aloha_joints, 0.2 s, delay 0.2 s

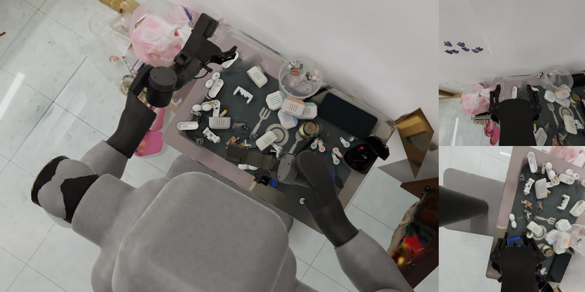R joints 22 33 -66 -109 -32 46 64, 238 -25 92, 1 29 -96, 97 23 8, 38. L joints 13 12 3 -106 -12 35 -4, 472 218 169, 82 -15 -56, -16 -99 4, 72. Camera 81 12 1268, 13 7 -99, 48 -88 0
[0.229, 0.216, 0.046, -1.857, -0.214, 0.619, -0.065, 1.00, 0.378, 0.570, -1.155, -1.903, -0.565, 0.805, 1.114, 0.53]

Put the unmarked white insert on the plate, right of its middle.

[0.229, 0.216, 0.046, -1.857, -0.214, 0.619, -0.065, 1.00, 0.535, 0.459, -1.316, -1.724, -0.553, 0.711, 1.181, 0.51]
